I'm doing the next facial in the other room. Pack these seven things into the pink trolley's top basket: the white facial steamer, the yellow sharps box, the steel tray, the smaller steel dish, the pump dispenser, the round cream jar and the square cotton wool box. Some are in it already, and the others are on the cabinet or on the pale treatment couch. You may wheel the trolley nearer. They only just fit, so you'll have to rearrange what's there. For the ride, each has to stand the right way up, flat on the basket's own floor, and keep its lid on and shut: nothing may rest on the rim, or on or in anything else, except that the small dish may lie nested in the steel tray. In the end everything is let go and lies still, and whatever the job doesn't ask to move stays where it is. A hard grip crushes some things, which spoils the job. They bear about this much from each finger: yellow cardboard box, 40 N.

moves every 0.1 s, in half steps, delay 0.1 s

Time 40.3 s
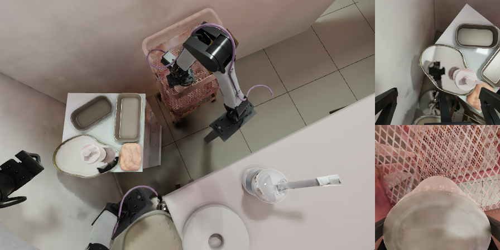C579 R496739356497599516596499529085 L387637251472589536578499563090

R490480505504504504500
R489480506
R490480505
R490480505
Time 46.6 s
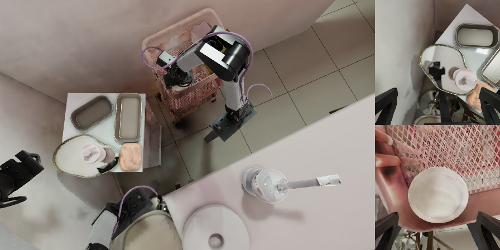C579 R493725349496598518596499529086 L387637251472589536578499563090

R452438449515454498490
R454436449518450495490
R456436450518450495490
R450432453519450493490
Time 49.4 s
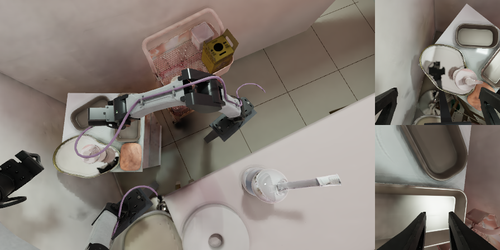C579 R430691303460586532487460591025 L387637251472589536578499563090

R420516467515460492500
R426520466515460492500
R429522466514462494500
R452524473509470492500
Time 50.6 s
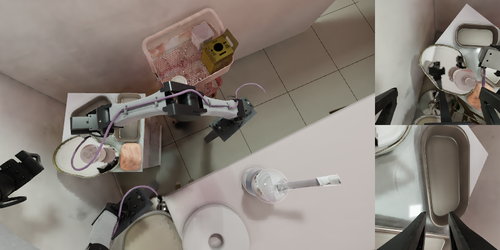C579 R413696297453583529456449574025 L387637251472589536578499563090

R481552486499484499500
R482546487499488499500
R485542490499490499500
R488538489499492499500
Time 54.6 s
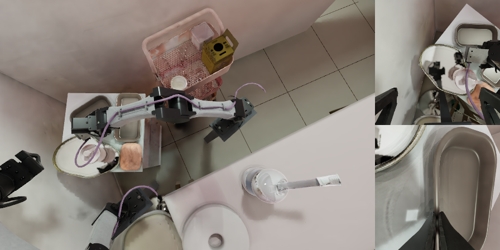C579 R404709297451584524449450570003 L387637251472589536578499563090

R502506504
R501506501
R501506501
R501506501
R501504501
R503504500
R503504500
R503504500
R503504500
R503504500
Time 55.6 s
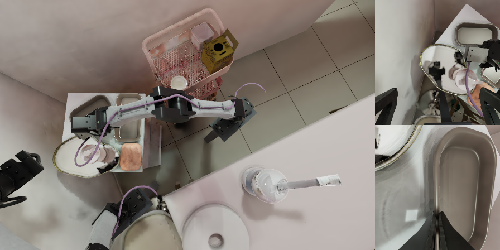C579 R404709298451584524449450570003 L387637251472589536578499563090

R504476498501498499498
R504448498500494500498
R527432500500480500498
R546418503500464503498
R571414504500452503498
R572410500498446509498
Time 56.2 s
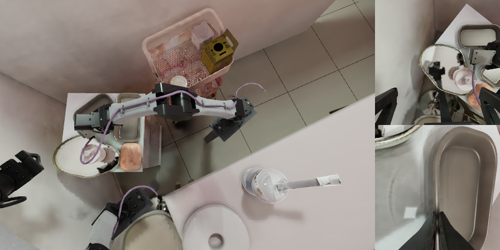C579 R411708299454586521441452565003 L387637251472589536578499563090

R535414491497458516498
R528412487497456521498
R529410486496452526498
R528414487497460524498
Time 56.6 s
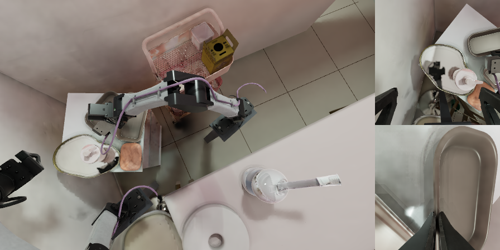C579 R423706301455589511427457552003 L387637251472589536578499563090

R529408491496458526498
R531406490497452527498
R526418489496460523498
R533416490496456523498
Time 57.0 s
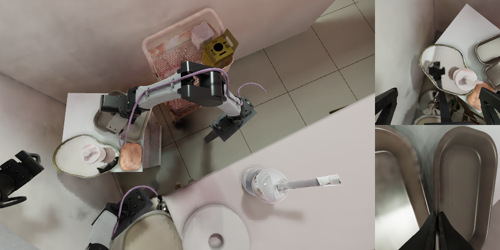C579 R433703303453589500419457539003 L387637251472589536578499563090

R540416488497452524498
R537426485497460521498
R538426488497458521498
R535430485497458521498
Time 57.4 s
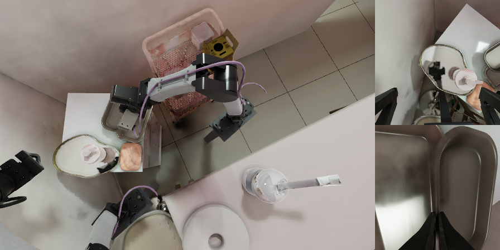C579 R442699304452588491414456526003 L387637251472589536578499563090

R543438487497458519498
R529454486497462519498
R514468481495466517498
R507480480497470516498
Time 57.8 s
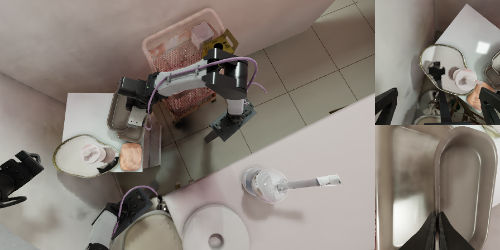C579 R448697305453586483412454513003 L387637251472589536578499563090

R502482480497474516498
R496482483497478516498
R495484485497482516498
R496488486495482514498
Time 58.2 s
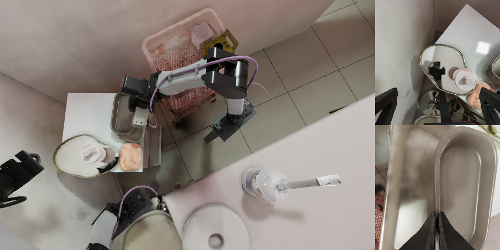C579 R449698304454586478412453504003 L387637251472589536578499563090

R498494487495484512498
R498494487495486512498
R496488486496488510498
R495482485496490510498
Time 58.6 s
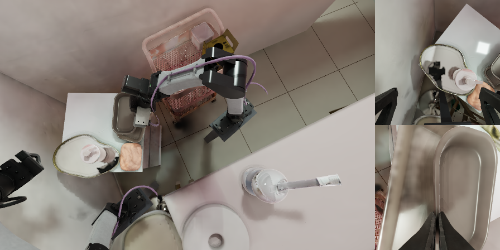C579 R450700304454585476412452501003 L387637251472589536578499563090

R494478486495492512498
R494478486495494512498
R494478486495494512498
R495478490496494510498
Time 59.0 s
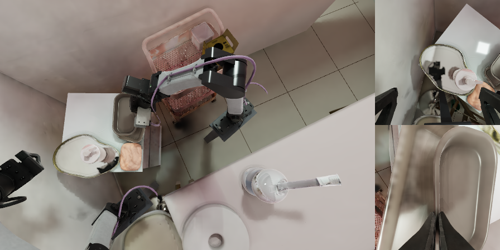C579 R450701304453585474413452499003 L387637251472589536578499563090

R495478493498496509498
R496478496499498507498
R497480497
R497484500
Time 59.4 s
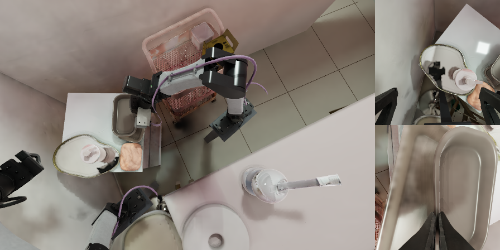C579 R449700303452583472414449498003 L387637251472589536578499563090

R499492499
R500500500
R503504500
hold
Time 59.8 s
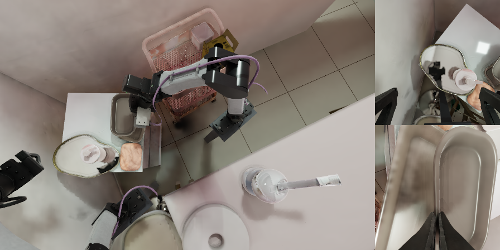C579 R449698303450582472415448498003 L387637251472589536578499563090

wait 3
R512502495501512493498
R525500490501526487498
R536498489500538482498
R542496489500544479498
R538506496500544479498
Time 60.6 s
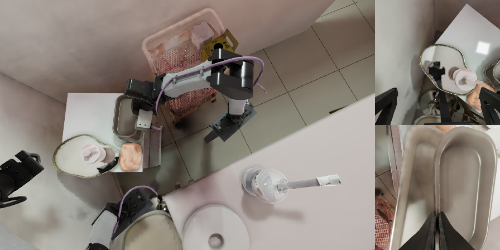C579 R452697300452584476413452506003 L387637251472589536578499563090

R536518502502542480498
R527530508503532484498
R518534510502522489498
R508524512502514494498
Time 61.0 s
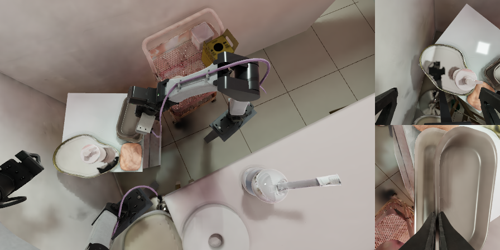C579 R457699298455588482411459520003 L387637251472589536578499563090

R499520510504510498498
R496524510504508498498
R498524509504506498498
R498528509503506497498
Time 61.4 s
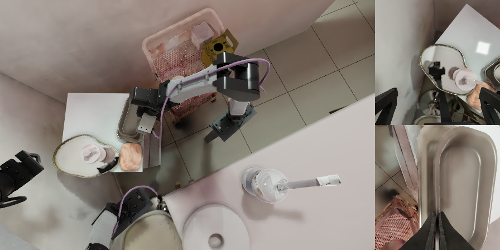C579 R458700299455588483412459522003 L387637251472589536578499563090

R499534507504504496498
R499534507504504496498
R502532507504504496498
R502526507504504496498
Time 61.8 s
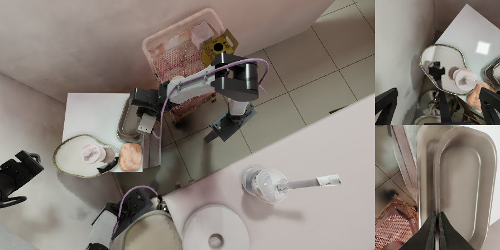C579 R458702299454587483412458523003 L387637251472589536578499563090

R501522508504504496498
R501522508504504496498
R501522508504504496498
R500518506502504494498
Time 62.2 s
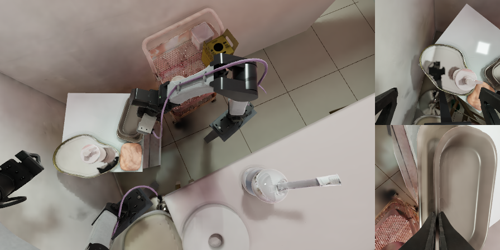C579 R458703299454588484412458523003 L387637251472589536578499563090

R502512504
R500504503
hold
R497498500500500500514
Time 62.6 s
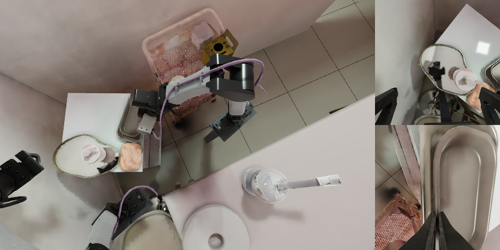C579 R458705300456589486411460523003 L387637251472589536578499563090

R499498499500500500507
R499498499500500500505
hold
hold
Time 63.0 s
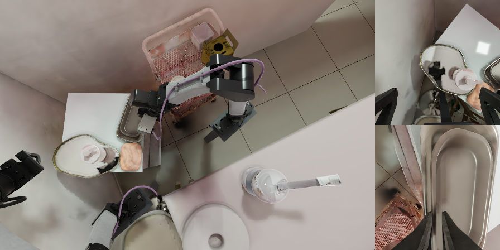C579 R458705300456589486411460524010 L387637251472589536578499563090

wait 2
R506484502
R513472503
R523460507500500500517
R529448507500500503517
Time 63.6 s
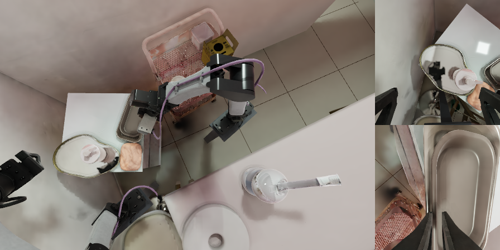C579 R459705300457589486411461524014 L387637251472589536578499563090

R523456504500498503510
R520476504
R520496504
R517500505
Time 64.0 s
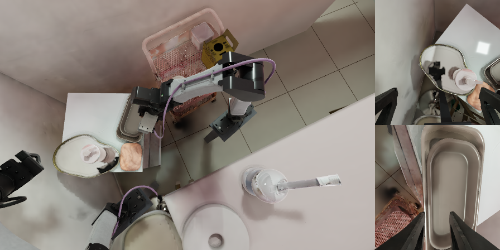C579 R460698300455588486412459524027 L387637251472589536578499563090

R513498503
R512498505
R510496504
R508496499
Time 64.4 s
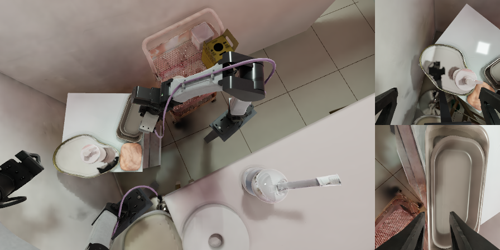C579 R461699300456589486411460524027 L387637251472589536578499563090

R507498498
R505502497
R505504497
R503502497
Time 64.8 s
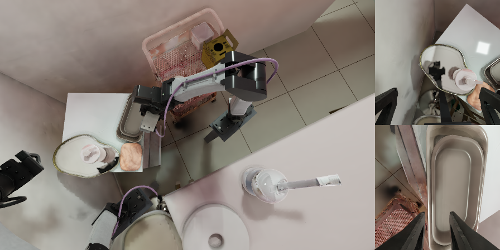C579 R462698301456589486411460523027 L387637251472589536578499563090

hold
hold
hold
R499514499506504511500
R497526497514506523500
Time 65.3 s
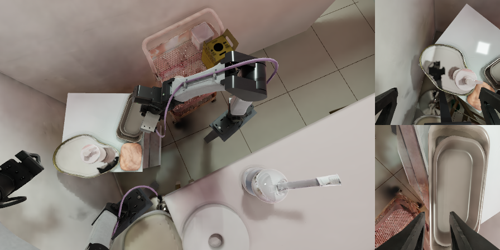C579 R462699300456589485411460523027 L387637251472589536578499563090

R489536498519506527500
R467526501519508530500
R449506506515510532500
R450508509510510525500
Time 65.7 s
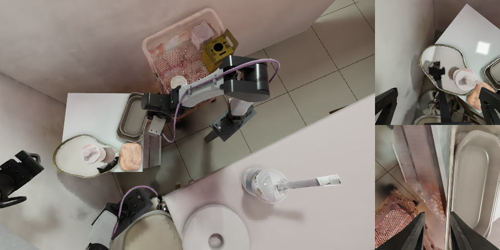C579 R465705299450586491414452520027 L387637251472589536578499563090

R461516508508508515500
R468520506506506508500
R473520503504506504500
R477518501504506504500
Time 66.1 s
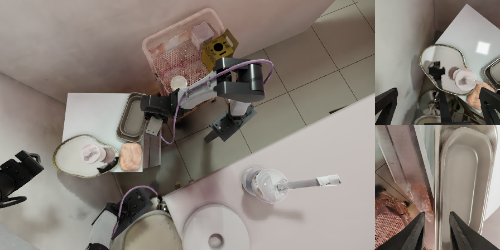C579 R461707300444583494418446520027 L387637251472589536578499563090

R475516502503506505485
R472514502503506505485
R476510503502506504480
R482508503503504503487
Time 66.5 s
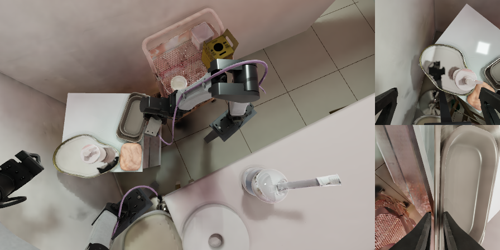C579 R459709300443582494419445520011 L387637251472589536578499563090

R486508501503504500492
R486508501503504500492
R486508501503504500492
R485508502
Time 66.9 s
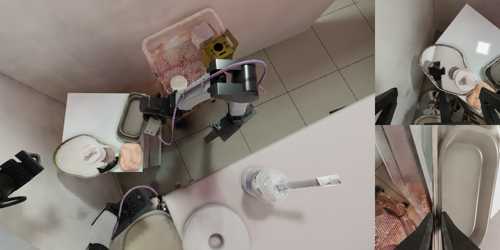C579 R459709300443582494419445521009 L387637251472589536578499563090

R490508502
R497506503
R502506504
R502506504
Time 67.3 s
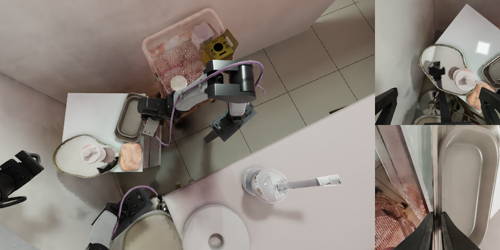C579 R457709300442581495420444521009 L387637251472589536578499563090

R503506503
R504506504
R506506502
R506506502
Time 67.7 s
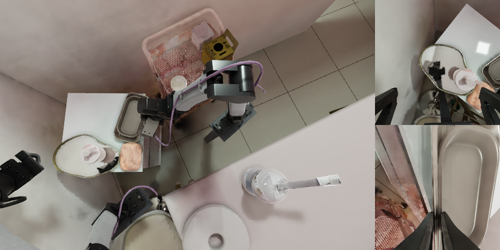C579 R456709300442581495420444522009 L387637251472589536578499563090

R506506502
R506506502
R506506502
R506506502
R506484502
R506462502
R506442505
R507422507
R519424527500508506493
R524426545499514513493
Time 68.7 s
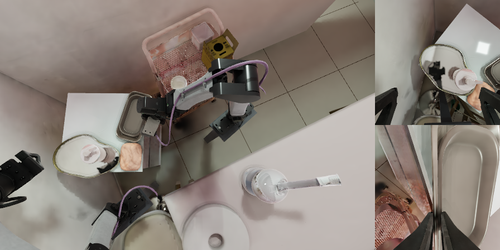C579 R460707301448585497417449522008 L387637251472589536578499563090

R516432549498516517493
R518436558498520520493
R516438560499520523493
R518438564499522526493
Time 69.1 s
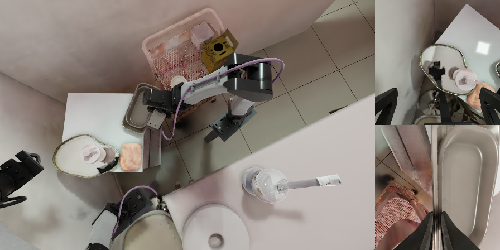C579 R468704310451587504417452529008 L387637251472589536578499563090

R518434567499522526493
R514434569500522527493
R515436567500522527493
R517438568502522525493
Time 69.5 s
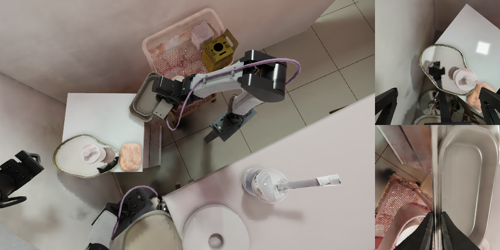C579 R476702321451586512423451540008 L387637251472589536578499563090

R518442570502522525493
R517442571504520525493
R516444573504518525493
R512444574506516524493
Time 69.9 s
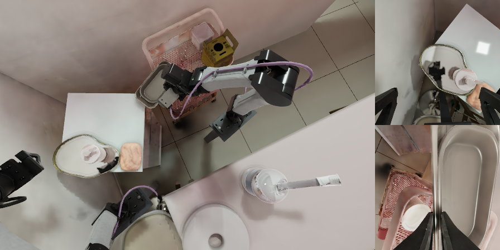C579 R485700333453586521430450551008 L387637251472589536578499563090

R509444575506514524493
R506446575507512525493
R500446578506510527493
R494446573507508528493
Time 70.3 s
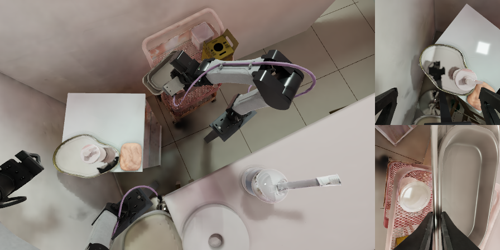C579 R493699345458586528438450560008 L387637251472589536578499563090

R486446579509506526493
R479446583510504528493
R473444585511502526493
R467442594514502529493
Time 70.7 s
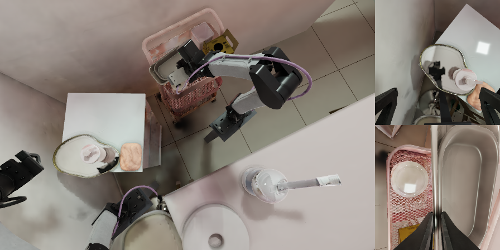C579 R499700355462587531444452567008 L387637251472589536578499563090

R462438597516500530493
R460440596516500530493
R458438575517498529493
R457438566517496529493
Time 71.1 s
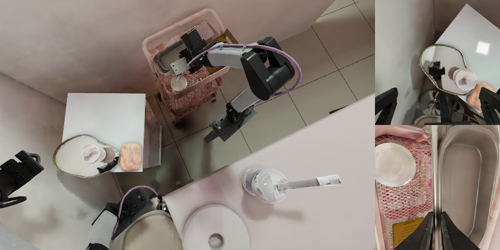C579 R501701366464587533449452571008 L387637251472589536578499563090

R458438562519496527493
R461438565519496527493
R461438562519496527493
R460436558519496527493
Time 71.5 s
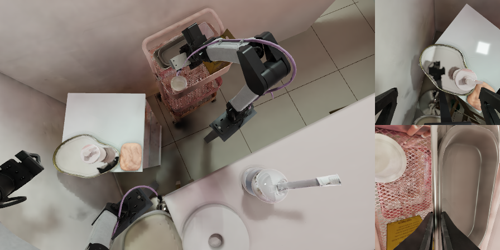C579 R502702372464587534451451573008 L387637251472589536578499563090

R458436554517494526493
R458438551517494526493
R461438551517494526493
R462440549517496526493
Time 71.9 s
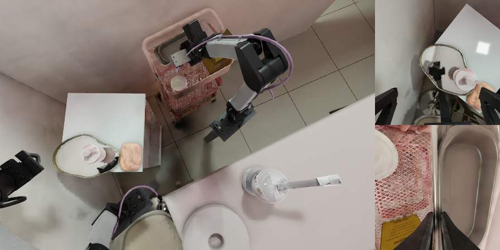C579 R502702375464587535453451573008 L387637251472589536578499563090

R462440546518494524493
R459438541518494524493
R458436538518492524493
R460436536518492524493
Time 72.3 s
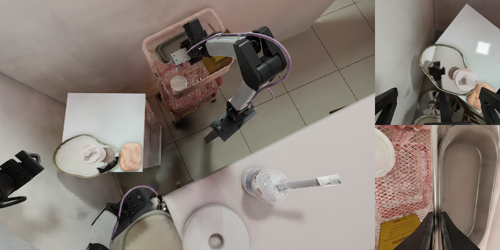C579 R502702377465587535453451574008 L387637251472589536578499563090

R460436536518492524493
R460438534517494526493
R462442531517494523493
R472452523515496519493
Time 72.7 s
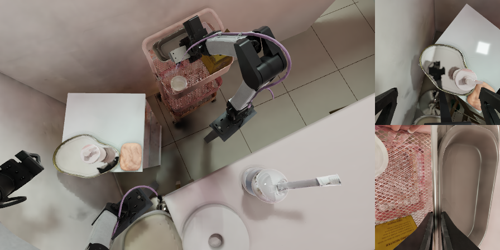C579 R500700379461584537454448572008 L387637251472589536578499563090

R482464514511496512493
R491474508506498508493
R496486504
R499496501
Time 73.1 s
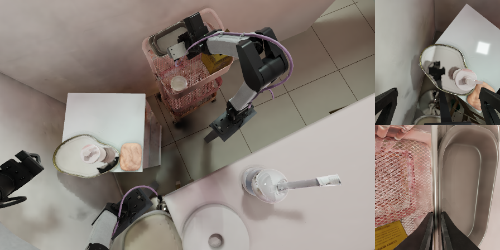C579 R497695381454580540457441568008 L387637251472589536578499563090

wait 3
R509512505497502495493
R515522513493504493493
R516540515493504493493
R516566509490504491493
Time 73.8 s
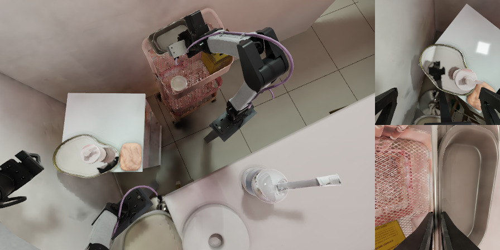C579 R497693384454579541458440568008 L387637251472589536578499563090

R514592496490500491493
R509602492491500492493
R511606491494500495493
R509606492496500496493
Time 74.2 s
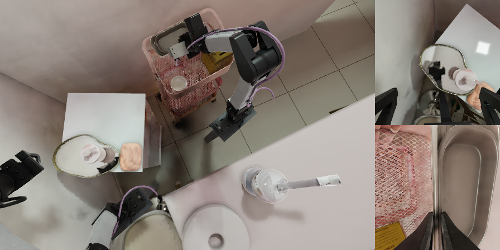C579 R498703385456581539457443570008 L387637251472589536578499563090

R511602497
R508598499
R509596502
R507596504
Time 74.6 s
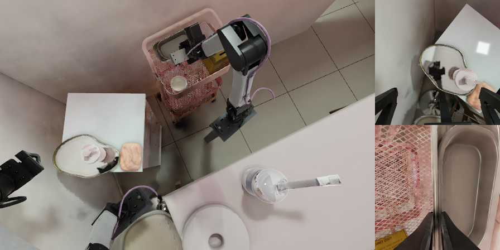C579 R499716386457581539457444571008 L387637251472589536578499563090

R509594502
R510588501
R507562498
R504552501
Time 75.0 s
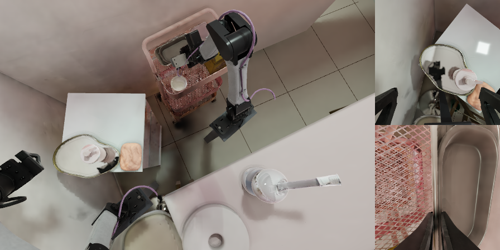C579 R500728387458582539457444571008 L387637251472589536578499563090

R502546504
R503550503
R508548494494498498493
R511546488493498496493
